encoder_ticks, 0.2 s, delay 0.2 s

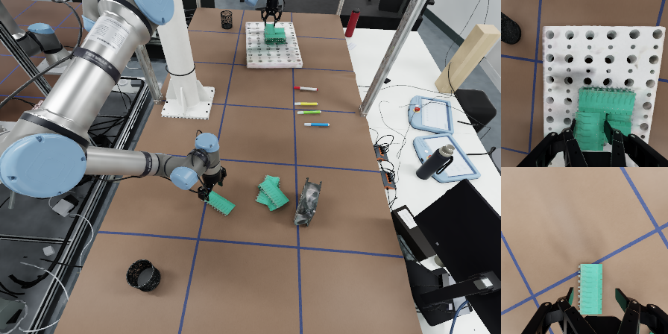R joints 32 -121 111 -43 112 274, 239 -618 57, -2 -5 -100, 50 86 -6, 87. L joints -70 -82 -97 -112 -139 -129, 435 669 130, -5 -12 -99, 99 11 -7, 60. Camera 419 -1140 1004, -3 57 -82, 100 7 1
2416,668,3316,1553,3326,5161,87,1257,1110,947,776,461,586,60

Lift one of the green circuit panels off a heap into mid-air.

2416,662,3314,1565,3327,5168,87,1257,1110,947,776,461,586,26
